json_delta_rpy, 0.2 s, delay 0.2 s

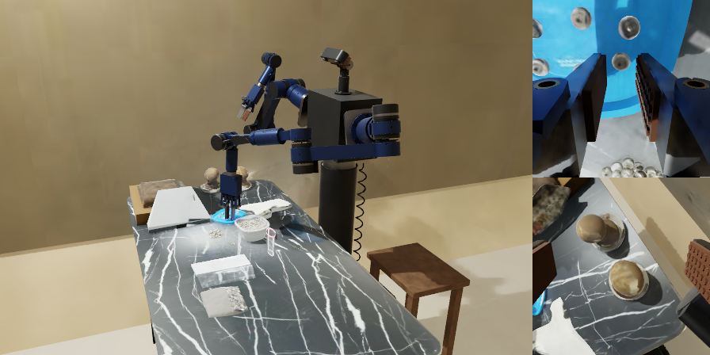R 233 -503 325, 55 1 -83, -51 -78 -35, 74. L 426 -49 27, 7 3 -100, -67 74 -2, 18. Camera 894 1678 847, -32 -88 -34, -94 34 0

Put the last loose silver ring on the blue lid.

{"left": {"position": {"x": -1.2, "y": -0.6, "z": 5.8}, "rotation": {"roll": 0.0, "pitch": 0.0, "yaw": 0.1}, "grip": 0.26}}
